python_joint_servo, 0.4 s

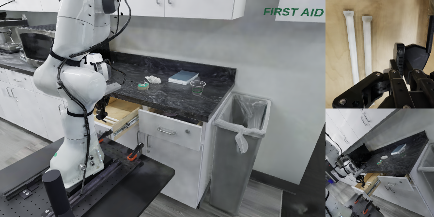R joints 11 24 23 -143 -31 161 -31, 348 287 -45, -1 -1 -100, -100 -2 1, 12. Camera -385 -612 553, 75 48 -46, 54 -84 0
arm.servo_j([0.194, 0.416, 0.396, -2.498, -0.533, 2.818, -0.534])
arm.gripper.move(0.012)

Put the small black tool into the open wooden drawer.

arm.servo_j([0.377, 0.661, 0.256, -2.302, -0.642, 2.881, -0.425])
arm.gripper.move(0.001)
